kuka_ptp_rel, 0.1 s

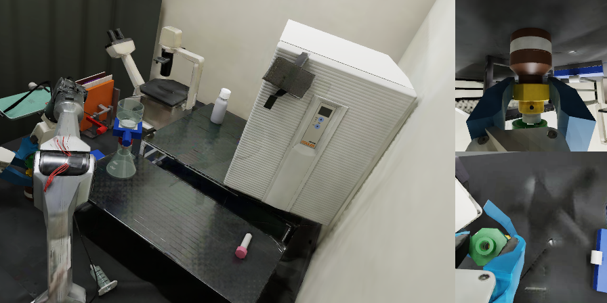R joints 47 109 -106 21 64 95, 287 129 157, 3 49 -87, 99 -11 -2, 44. L joints 25 69 -19 -79 55 86, 286 133 74, 56 -66 -50, 76 65 0, 45. Camera -253 -536 786, 83 21 -51, 40 -87 29

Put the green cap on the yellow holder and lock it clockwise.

R: PTP_REL {A1 0.03, A2 -0.05, A3 0.74, A4 0.13, A5 -0.68, A6 -0.25}
R: GRIP(0.0)
L: GRIP(0.0)
